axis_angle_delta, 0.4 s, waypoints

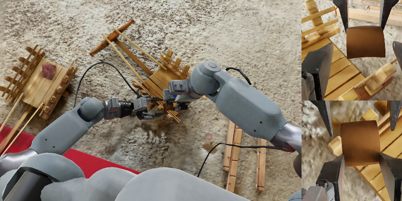R 388 90 194, -13 24 -96, 87 50 1, 33. L 372 121 190, 51 -79 -34, -84 -54 -1, 54. Camera 97 59 1196, 26 12 -96, 40 -92 0

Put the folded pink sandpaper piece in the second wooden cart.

right position: -0.1 0.1 0.0; rotation: 0.51 -0.25 0.82 0.2; gripper: 0.0
left position: 0.4 -0.5 -0.2; rotation: -0.40 -0.13 0.91 0.3; gripper: 0.0
